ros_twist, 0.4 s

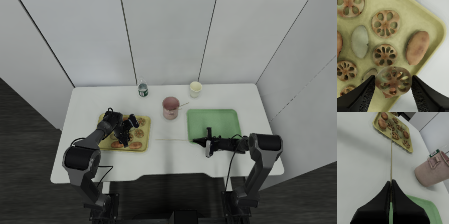R 294 -135 67, 31 87 -39, 80 -2 59, 1. L 315 238 71, 2 -2 -100, -91 -41 -1, 56. Camera -96 30 1034, 50 -2 -86, -2 -100 2

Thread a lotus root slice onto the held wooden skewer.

right_twist: {linear: {x: 0.000, y: 0.000, z: 0.000}, angular: {x: 0.00, y: 0.00, z: 0.00}}
right_gripper: {position: 0.000}
left_twist: {linear: {x: -0.018, y: -0.095, z: -0.029}, angular: {x: -0.01, y: 0.01, z: -0.66}}
left_gripper: {position: 0.054}
